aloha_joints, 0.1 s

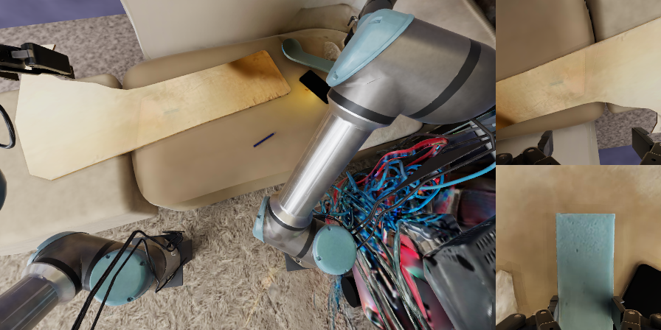R joints 59 -53 80 -117 -90 -95, 673 -502 53, -1 0 -100, -90 44 1, 59. L joints 71 -126 111 -102 -81 -16, 379 306 414, 47 1 -88, 1 100 2, 88. Camera 77 -11 743, 28 -9 -96, -11 -99 6
[1.241, -2.191, 1.938, -1.780, -1.411, -0.280, 1.00, 1.032, -0.918, 1.390, -2.039, -1.573, -1.652, 0.68]

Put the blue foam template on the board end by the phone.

[1.241, -2.191, 1.938, -1.780, -1.411, -0.280, 1.00, 1.033, -0.921, 1.386, -2.035, -1.573, -1.656, 0.21]
